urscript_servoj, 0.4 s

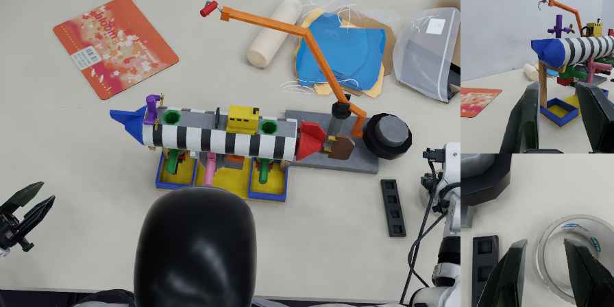R joints -26 -67 -5 28 49 47 21, 329 -399 70, 70 -8 -71, -10 -100 2, 28. L joints 8 47 40 7 -61 0 -77, 224 275 190, 69 -69 21, -70 -71 0, 28. Camera -101 -28 893, 50 1 -87, 3 -100 0
servoj([-0.4575, -1.1669, -0.0900, 0.4837, 0.8581, 0.8205, 0.3581]) # right
rq_move(167) # right
servoj([0.1466, 0.8222, 0.6929, 0.1166, -1.0604, 0.0016, -1.3526]) # left
rq_move(169) # left

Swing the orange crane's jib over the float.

servoj([-0.4290, -1.1172, -0.0744, 0.4895, 0.8266, 0.7415, 0.3479]) # right
rq_move(169) # right
rq_move(168) # left
